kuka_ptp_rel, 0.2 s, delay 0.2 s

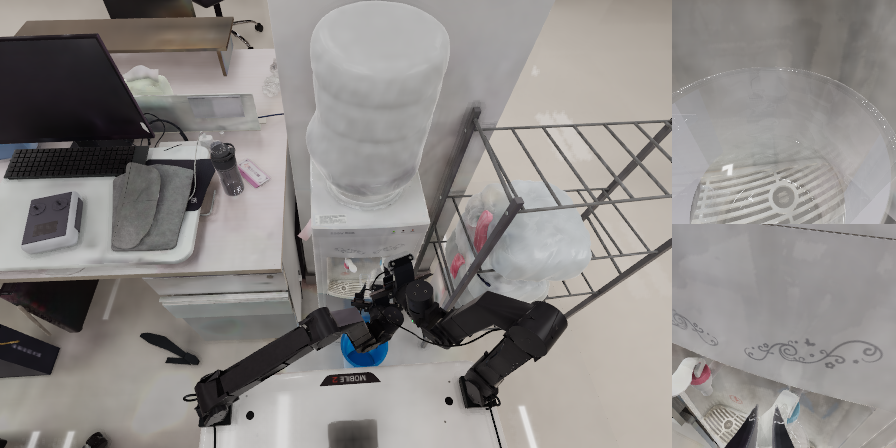R joints 38 92 12 61 20 5, 312 -130 70, 90 29 -34, 31 -95 0, 9. L joints -66 167 89 52 -54 -20, 344 -128 -130, 94 -13 -31, -15 -99 -2, 84. Camera -130 40 947, 56 -4 -83, -6 -100 0

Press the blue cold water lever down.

R: PTP_REL {A1 -0.48, A2 5.50, A3 -0.73, A4 5.66, A5 -0.56, A6 -0.30}
R: GRIP(8.2)
L: PTP_REL {A1 0.02, A2 -0.02, A3 0.00, A4 -0.06, A5 0.02, A6 0.02}
L: GRIP(84.1)
